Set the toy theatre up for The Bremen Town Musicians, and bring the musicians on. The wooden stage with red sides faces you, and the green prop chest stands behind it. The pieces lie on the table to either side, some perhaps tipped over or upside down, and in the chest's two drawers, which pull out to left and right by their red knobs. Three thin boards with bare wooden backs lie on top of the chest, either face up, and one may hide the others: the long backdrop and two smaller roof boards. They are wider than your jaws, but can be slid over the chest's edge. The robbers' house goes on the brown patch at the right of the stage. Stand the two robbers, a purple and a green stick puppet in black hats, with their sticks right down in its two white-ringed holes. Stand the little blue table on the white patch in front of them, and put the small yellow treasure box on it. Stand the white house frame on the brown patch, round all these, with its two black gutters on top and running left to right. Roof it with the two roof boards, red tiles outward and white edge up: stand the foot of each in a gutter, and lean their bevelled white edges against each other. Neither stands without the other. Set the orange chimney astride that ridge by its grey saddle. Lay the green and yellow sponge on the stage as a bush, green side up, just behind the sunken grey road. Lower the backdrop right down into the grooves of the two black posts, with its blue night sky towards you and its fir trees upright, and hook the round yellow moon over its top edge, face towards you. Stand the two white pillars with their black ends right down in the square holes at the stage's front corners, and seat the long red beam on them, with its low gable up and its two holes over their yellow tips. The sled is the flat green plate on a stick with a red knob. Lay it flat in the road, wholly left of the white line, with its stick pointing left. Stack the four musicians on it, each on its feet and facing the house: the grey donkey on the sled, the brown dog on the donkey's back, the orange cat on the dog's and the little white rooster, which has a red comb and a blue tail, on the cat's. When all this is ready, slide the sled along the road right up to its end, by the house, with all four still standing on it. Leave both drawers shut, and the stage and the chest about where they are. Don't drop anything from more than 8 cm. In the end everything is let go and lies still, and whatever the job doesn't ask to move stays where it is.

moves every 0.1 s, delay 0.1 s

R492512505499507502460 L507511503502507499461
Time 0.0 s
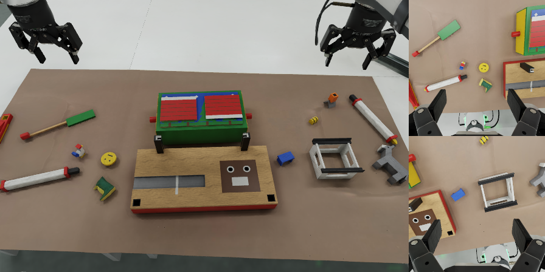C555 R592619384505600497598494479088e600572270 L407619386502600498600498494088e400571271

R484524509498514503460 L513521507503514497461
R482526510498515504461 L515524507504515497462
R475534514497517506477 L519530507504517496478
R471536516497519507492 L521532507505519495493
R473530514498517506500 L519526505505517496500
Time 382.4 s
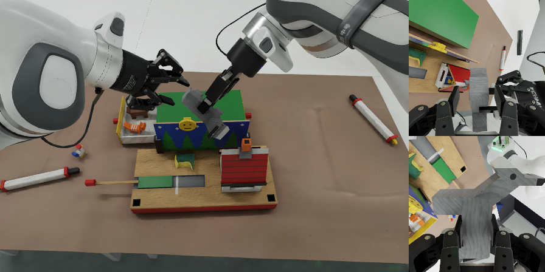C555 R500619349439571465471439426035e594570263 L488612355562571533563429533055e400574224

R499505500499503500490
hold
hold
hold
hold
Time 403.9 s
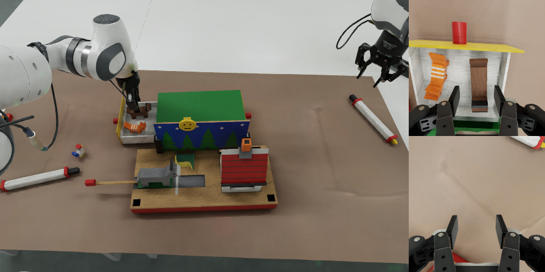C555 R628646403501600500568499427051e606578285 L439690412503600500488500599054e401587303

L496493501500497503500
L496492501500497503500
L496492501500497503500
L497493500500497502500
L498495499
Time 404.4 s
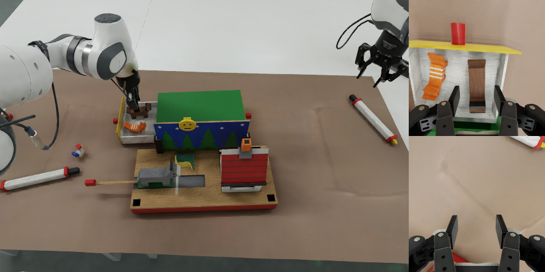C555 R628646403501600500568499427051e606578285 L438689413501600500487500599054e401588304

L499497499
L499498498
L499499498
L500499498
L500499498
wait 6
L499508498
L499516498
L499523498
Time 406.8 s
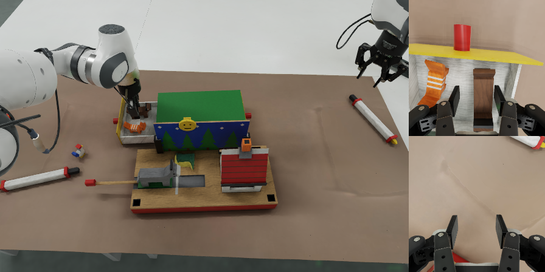C555 R628646403501600500568499427051e606578285 L437697411499600498485501599054e401589305

L503512509
L503510509
L503509509
L502509507
L501507505
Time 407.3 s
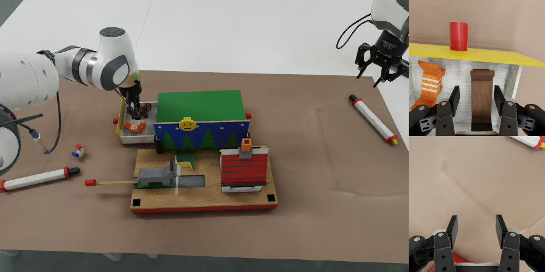C555 R628646403501600500568499427051e606578285 L437699411500600500485500599054e401589306

L501503504
L500500503
L500497502
L500496502
L500497501
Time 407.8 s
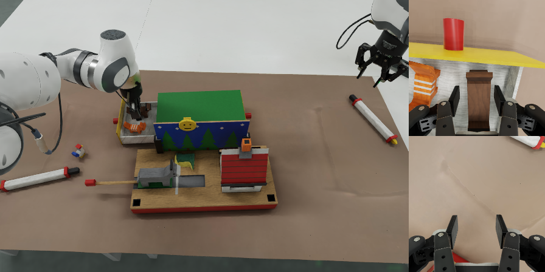C555 R628646403501600500568499427051e606578285 L438701412500600500485500599054e401590307

hold
hold
hold
hold
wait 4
L500500499499501500460
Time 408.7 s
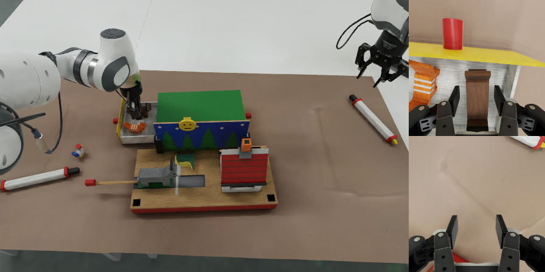C555 R628646403501600500568499427051e606578285 L438700413500600500485500599054e401590307

L500500500499501500460
L501500500500501500460
L501500501500501500464
L501500501500501500473
L500500501500501500473
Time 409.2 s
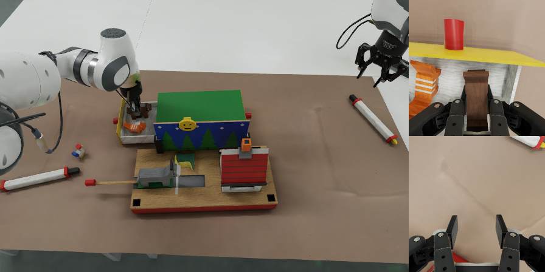C555 R628646403501600500568499427051e606578285 L438700412500600500485500599028e401590307

L500500501500500500473
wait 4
L500483499
L501466498
L503443491500501500490
L506426483
L509414474501502499490
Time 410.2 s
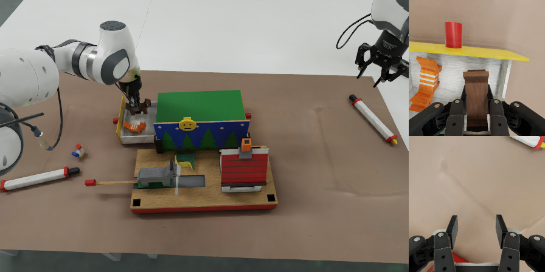C555 R628646403501600500568499427051e606578285 L437693414499600499485500599028e402589305

L508434475
L507436473500502498490
L508437471499502497490
L509432470499502497490
L512426466500503497490
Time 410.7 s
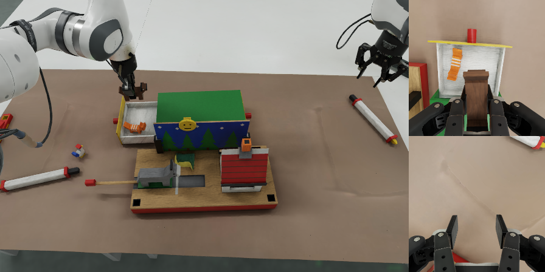C555 R628646403501600500568499427051e606578285 L439667408498600500487500599028e403581294

L514423461500503497490
L516439454500503497490
L517455450500502498490
L518471448
L513486457
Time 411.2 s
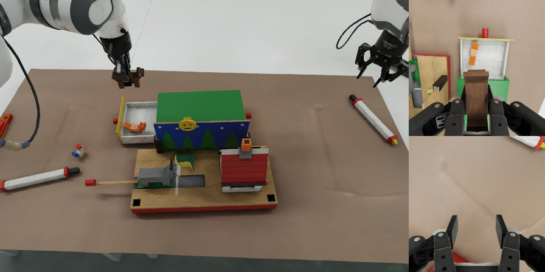C555 R628646403501600500568499427051e606578285 L444643396499600501490499600028e405576283

L513496454499501498490
L513502450
L515504444500501498490
L512504450
L512503448
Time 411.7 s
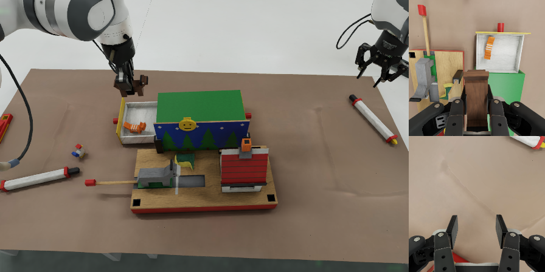C555 R628646403501600500568499427051e606578285 L449640383499600499492501600028e406572272

L512503448
L514505445502500498490
L511505454502500498490
L511511454503500498490
L511517454503500498490
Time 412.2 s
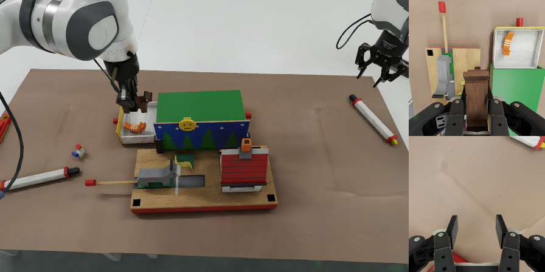C555 R628646403501600500568499427051e606578285 L454639367499600498494502600027e407570259

L513523451503500498490
L509521459503499498490
L507528462503499498490
L506534465503498498490
L507541465503498498490
